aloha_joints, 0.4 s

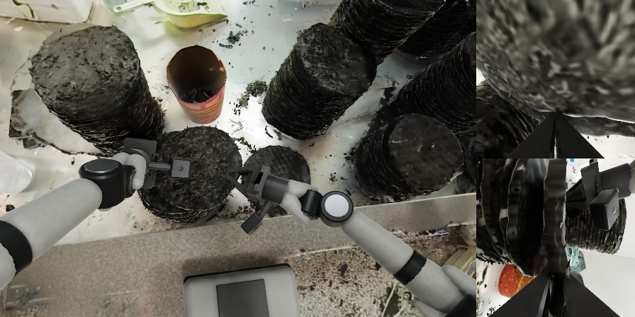R joints -10 38 -41 -102 -68 -23 3, 442 36 207, 46 86 -22, 10 20 98, 7. L joints 52 157 51 -111 46 15 -25, 499 217 172, 30 -7 -95, -93 21 -31, 0. Camera 270 70 858, 30 -9 -95, -12 -99 6
[0.910, 2.743, 0.898, -1.938, 0.806, 0.253, -0.432, 0.00, -0.171, 0.663, -0.714, -1.777, -1.181, -0.398, 0.059, 0.08]

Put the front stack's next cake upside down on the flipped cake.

[0.910, 2.743, 0.898, -1.938, 0.806, 0.253, -0.432, 0.00, -0.163, 0.763, -0.704, -1.852, -1.136, -0.390, 0.070, 0.06]
